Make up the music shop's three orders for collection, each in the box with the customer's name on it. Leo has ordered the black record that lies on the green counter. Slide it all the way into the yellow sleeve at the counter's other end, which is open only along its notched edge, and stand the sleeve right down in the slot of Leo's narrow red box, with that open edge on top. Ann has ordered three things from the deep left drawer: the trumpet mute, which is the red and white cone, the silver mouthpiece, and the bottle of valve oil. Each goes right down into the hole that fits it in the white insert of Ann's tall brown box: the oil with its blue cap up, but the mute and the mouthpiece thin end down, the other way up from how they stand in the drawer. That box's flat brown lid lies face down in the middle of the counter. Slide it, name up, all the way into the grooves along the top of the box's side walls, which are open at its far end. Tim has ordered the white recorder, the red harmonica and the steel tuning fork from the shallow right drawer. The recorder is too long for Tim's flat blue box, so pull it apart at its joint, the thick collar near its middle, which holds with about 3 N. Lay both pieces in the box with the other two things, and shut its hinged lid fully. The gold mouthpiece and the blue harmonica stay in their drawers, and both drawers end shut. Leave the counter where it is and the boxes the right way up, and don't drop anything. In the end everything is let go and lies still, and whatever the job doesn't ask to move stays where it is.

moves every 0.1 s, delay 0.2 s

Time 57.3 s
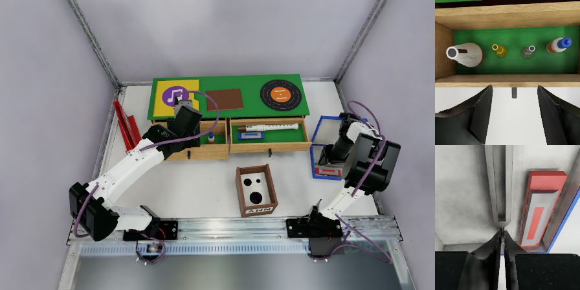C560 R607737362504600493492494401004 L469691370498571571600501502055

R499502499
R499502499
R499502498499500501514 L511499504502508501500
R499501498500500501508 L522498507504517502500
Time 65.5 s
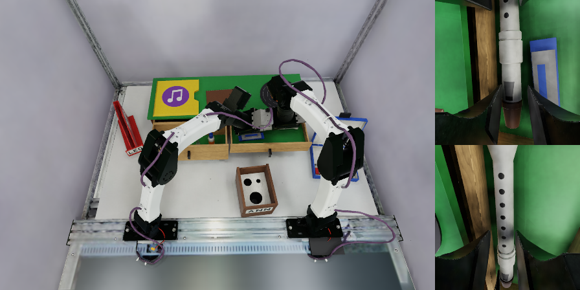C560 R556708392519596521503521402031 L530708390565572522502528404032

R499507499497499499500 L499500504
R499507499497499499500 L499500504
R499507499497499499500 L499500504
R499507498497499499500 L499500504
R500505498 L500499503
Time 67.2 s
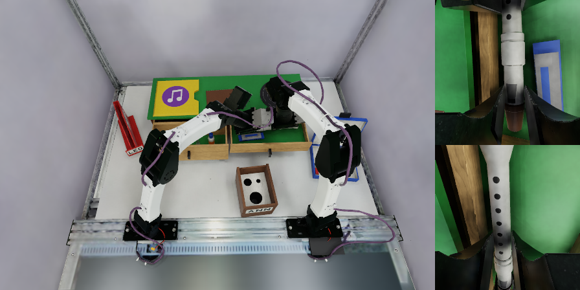C560 R556710392520596518504518402021 L531708391566572522503527404024

R500500500500500500495 L500501499500500500506
R500500500500500500506
hold
R500489498 L499489496
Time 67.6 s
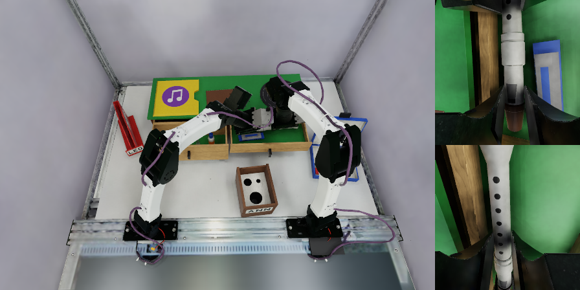C560 R556710391520596518504518402021 L531708391566572522503527404024

R500478495 L499478493
R500468493 L498468491
R500462491 L496459489
R506470490500501500500 L489467490499498503500
R511478489499502498500 L482478490498497505500
R511488490 L483487490498498505500
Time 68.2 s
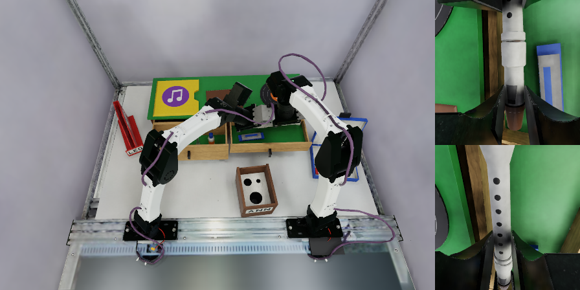C560 R556701391521596519505519402021 L531701392566571523504528404024

R515490491499503497500 L480491491498497506500
R518490493500503496500 L478492492498497506500
R520490496501503496500 L477493494499497506500
R517490497502503497500 L480492495499497505500
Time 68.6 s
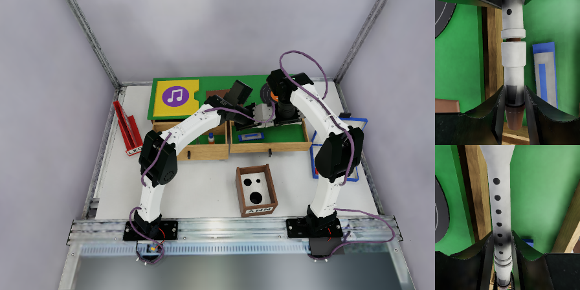C560 R557701389522596517506516401021 L530701390565573522503526403024

R519490498502503496500 L479492497500497505500
R519490498502503497500 L481491496500497504500
R521490498502503496500 L482490496500498504500
R521490497502503496500 L483490495500498503500
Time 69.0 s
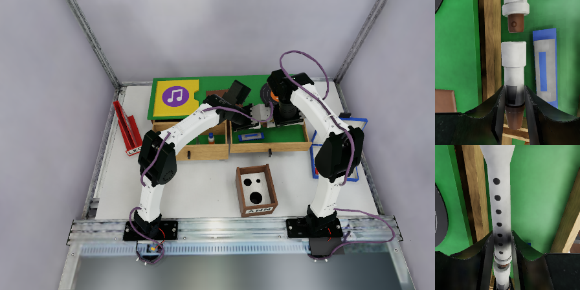C560 R559701389525595516505515401021 L526702390561576522505524403024

R518490497502502497500 L485489495
R515490497502502498500 L488488495
R513491497502502499500 L490488494
R512491497502502499500 L491489493
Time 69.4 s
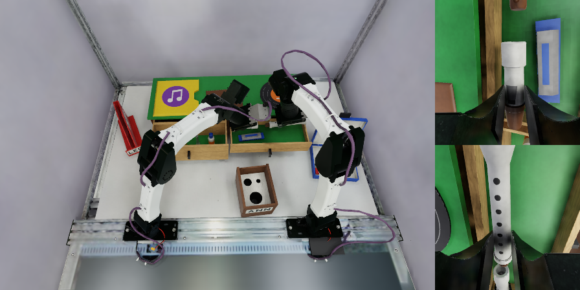C560 R561700389528595516505515401021 L524703390559577523506524403024

R512491497502502499500 L491489493
R511491497502502499500 L491489493
R510491497 L492490494
R507495497 L495493496
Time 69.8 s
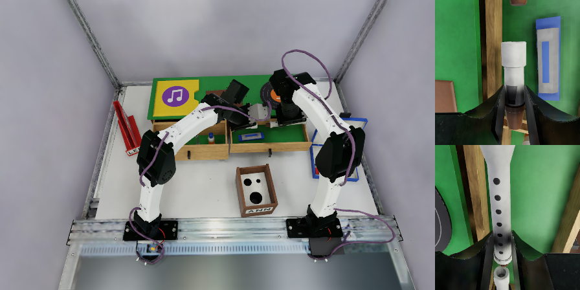C560 R562699389528595517504516401021 L523702390559578523507524403024

R503500497 L497500498
R500503499 L499505500
R499505499 L500507500
R500504499 L501505501
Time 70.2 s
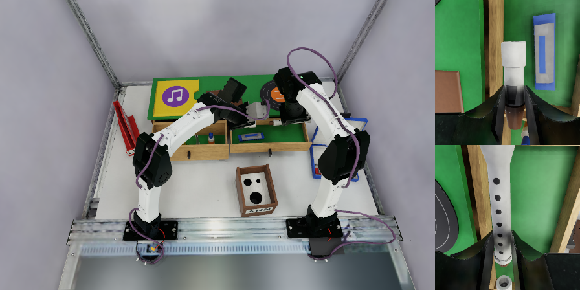C560 R564697389529594518503518402021 L521698388559577524507525403024

R500504499 L501504502
R499503500 L501504501
R499503500 L501504501
R499502500 L501504501
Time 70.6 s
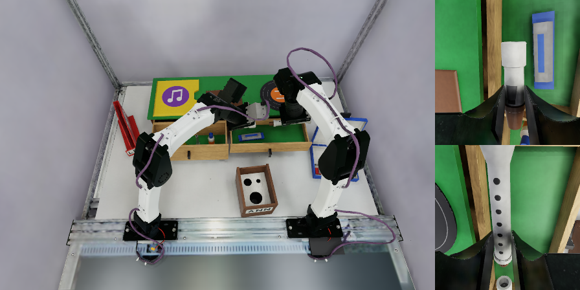C560 R564697389529594518503517402021 L521699388559577524507525403024

R499502501 L501504501
R499501501 L501504501
L501504501
L501504501
L501504501
L501503501
L501501501
hold
L501498501
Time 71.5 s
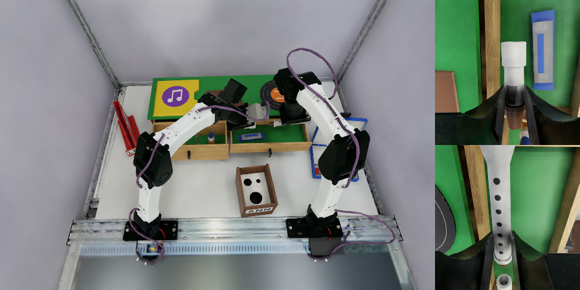C560 R564698388529594517503517402021 L521700388558578523507524403024

L501498501
L501498501
L501498501
L501498501
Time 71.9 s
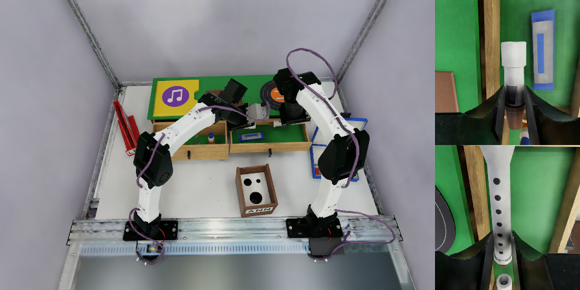C560 R564698389529594517503517401021 L521700388558578523507524403024

L501498501
R512491497501498501490 L497492503506500499490
R524484493501497501490 L493486506512501499490
R535476490501495501490 L489479508517501499490
R529475489502496502490 L490472507516501498490
R529474487503496502490 L486461507519500497490
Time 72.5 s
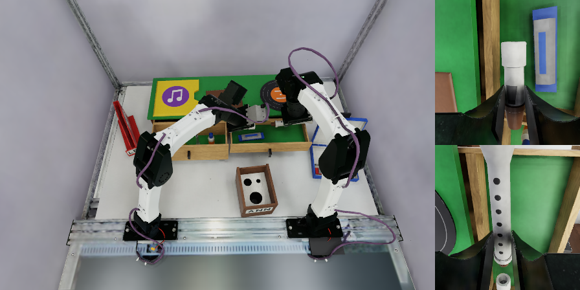C560 R570697389530594516504516401021 L520703389557578525505527404023

R529476487504496503490 L483460505521500496490
R536477489505497503490 L477464503522500497490
R530482490504498503490 L482467503519500497490
R530486493506498503490 L482464506521500496490
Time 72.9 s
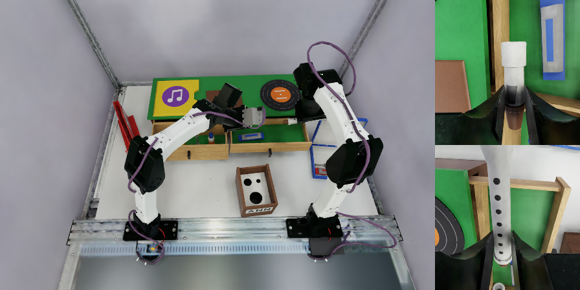C560 R581691386529594518505517402021 L515698389557574535503541409023

R529491495507497503490 L480466505522501497490
R535493497508498503490 L474469502523501498490
R541497499510499502490 L470466501525501497490
R540501502512499501490 L469462502527501496490
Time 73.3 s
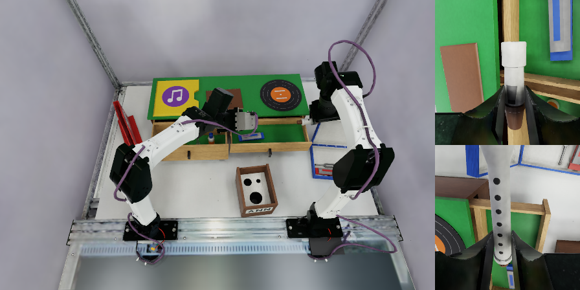C560 R593689383529594519503519402021 L509694389557569545501554416023

R534506503512498501490 L471464502526501496490
R530513506512498501490 L473466502526501496490
R528517509513498500490 L474468502526501497490
R528522509513498500490 L473471501525501497490
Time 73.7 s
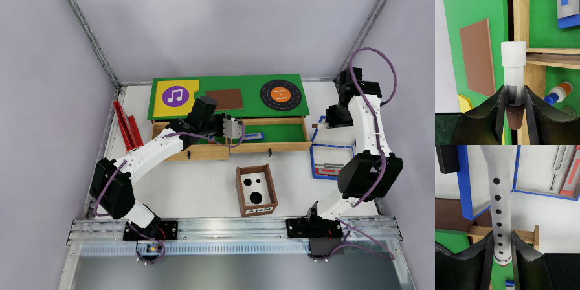C560 R606693381529593521499522403021 L499689388559558556500569428023

R520513511513498500490 L481473502520501497490
R516514510512499500490 L482471502520501497490
R512518508511499499490 L482472500521502497490
R512527503509500500490 L477477497522502497490
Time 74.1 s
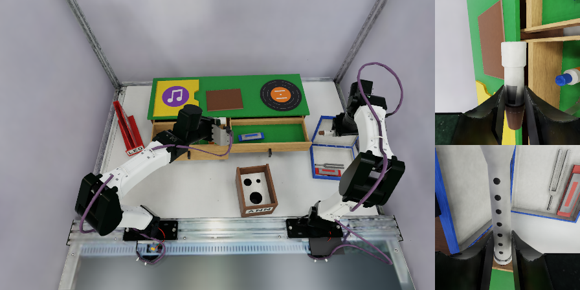C560 R614702380529593523497524403021 L491686388559548565500581441023

R512522503508500500490 L480477496519502497490
R510522504508500500490 L480475496520503496490
R508523505508500500490 L479476495521504496490
R506529502507500501490 L476481494520504497490
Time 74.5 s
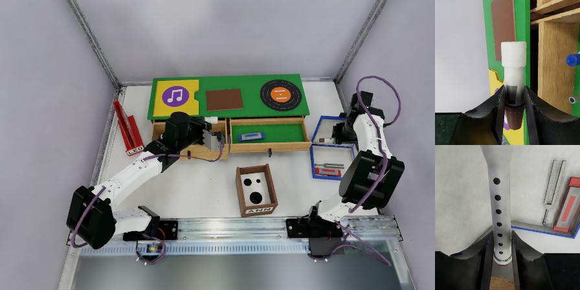C560 R617713377529593522495524403021 L483684387559538571499588453023

R505526502506500501490 L478481494519503497490
R505514507507499500490 L491478496516504497490
R504505511508499500490 L493481496514504497490
R503501511507499500490 L492485496512503498490
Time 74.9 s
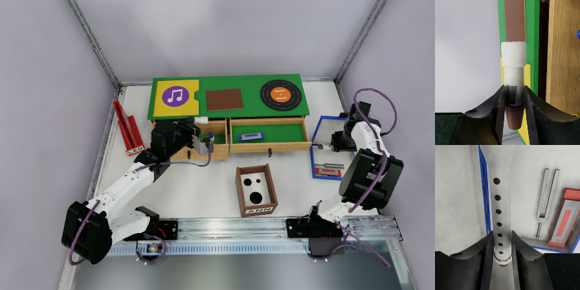C560 R618722373528594520494523403021 L474683386558529576499594466023

R502502508506499501490 L488489496511502498490
R501503506505499501490 L489489496510501498490
R500504505504499501490 L493487496509502498490
R500503505504499501490 L495488496508502498490
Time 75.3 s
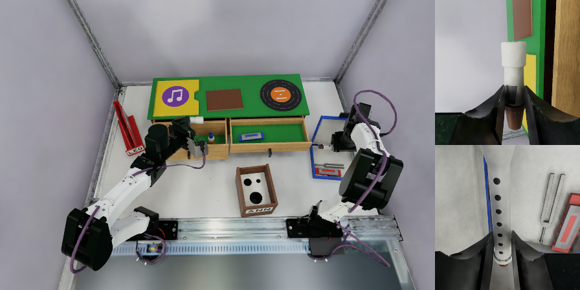C560 R618722375528593523494525403021 L470683385558524578499596472023

R500503505504499501490 L495488496508502498490
R500503505504499501490 L495490496508502498490
R500504505504499501490 L495491496507502498490
R500503505504499501490 L498490496506502498490
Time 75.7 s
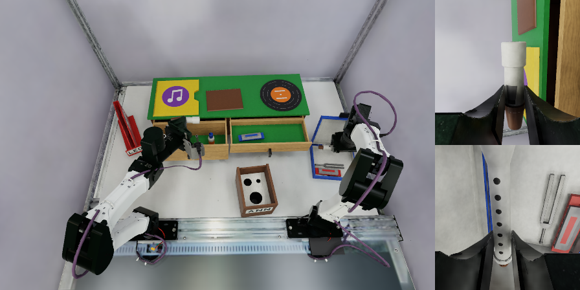C560 R618723375528593523494525403021 L467683385558520579499597476023

R500502505504499501490 L500489497505502498490
R500502505504499501490 L503489497505503498490
R500501505504499501490 L503490497504502498490
R500501505503499501490 L502491497504502498490
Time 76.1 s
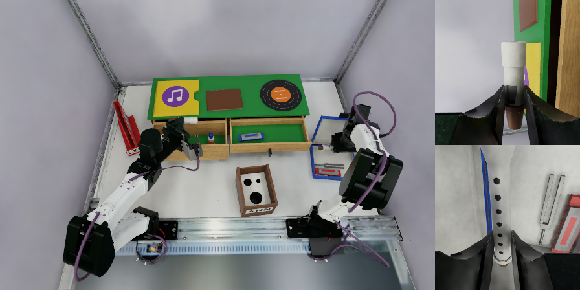C560 R618724375528593523495526404021 L466682385558519580499598478023

R500499504 L502492497504502498490
R500499504 L502493497503502498490
L502494498
L501497499
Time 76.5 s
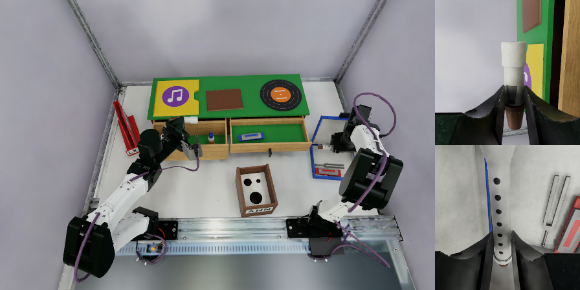C560 R618724376527593526495528404021 L466681384559516579499598480023

hold
hold
hold
hold
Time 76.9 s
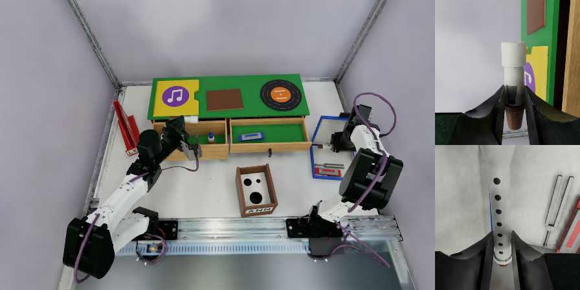C560 R618724376527593526495529404021 L467680384560515579500598482023

R500502498499501498490
R499505498498502497490
R498507498497503495490
R499508499497503493490
R499510501496503493490
R500512501496504494490
R502514501495504496490
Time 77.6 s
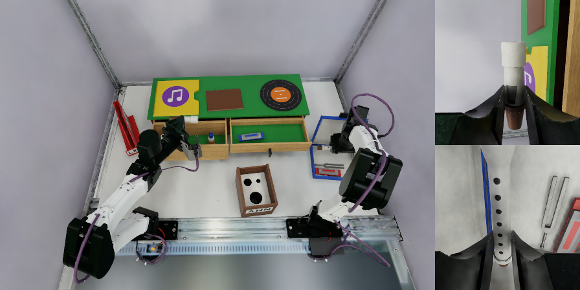C560 R618726375530592524496526404021 L467680384560515579500598482023

R502514501495503497490
R502512502496503498490
R501509502496502498490
R501507504497502498490
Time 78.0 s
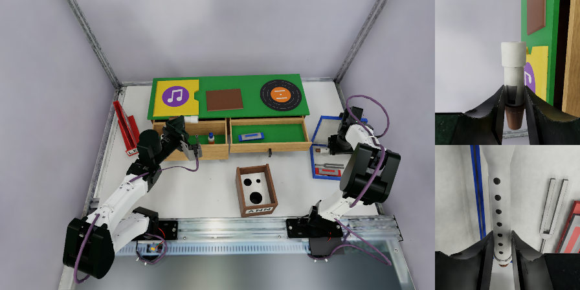C560 R618731375531593518495520402021 L467680384560515579500598482023

R501506504498502498490
R501505505498502498490
R502503507
R502500507
